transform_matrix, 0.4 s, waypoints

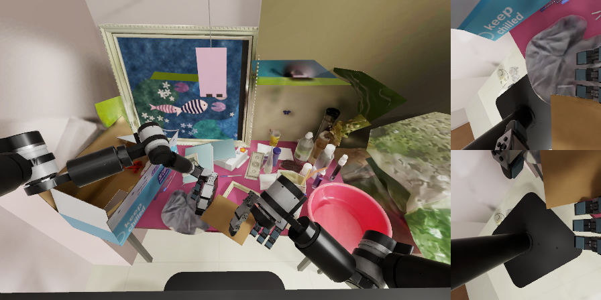R 322 -67 110, -56 63 -54, 9 69 71, 114, tips -112 -40 144, -160 -172 129, -135 -195 131, -109 -213 123. L 426 98 116, -77 36 -53, 63 26 -73, 114, tips -112 42 144, -161 174 129, -135 195 129, -109 216 121. Base. Camera 43 0 842, 68 -1 -74, -1 -100 0
right matrix: -0.825 0.088 -0.558 0.322 -0.350 0.695 0.628 -0.067 0.443 0.714 -0.543 0.110; gripper: 0.114; thumb: -0.112 -0.040 0.144; index: -0.160 -0.172 0.129; middle: -0.135 -0.195 0.131; ring: -0.109 -0.213 0.123
left matrix: 0.123 0.629 -0.768 0.426 0.894 0.265 0.361 0.098 0.430 -0.731 -0.530 0.116; gripper: 0.114; thumb: -0.112 0.042 0.144; index: -0.161 0.174 0.129; middle: -0.135 0.195 0.129; ring: -0.109 0.216 0.121
base: 0.000 0.000 0.000

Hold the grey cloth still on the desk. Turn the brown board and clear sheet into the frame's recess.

right matrix: -0.817 0.076 -0.571 0.322 -0.366 0.697 0.616 -0.068 0.445 0.713 -0.542 0.114; index: -0.161 -0.172 0.129; middle: -0.136 -0.195 0.131; ring: -0.109 -0.214 0.123
left matrix: 0.130 0.615 -0.778 0.426 0.905 0.246 0.346 0.097 0.404 -0.749 -0.525 0.121; thumb: -0.111 0.041 0.144; index: -0.161 0.175 0.130; middle: -0.135 0.196 0.129
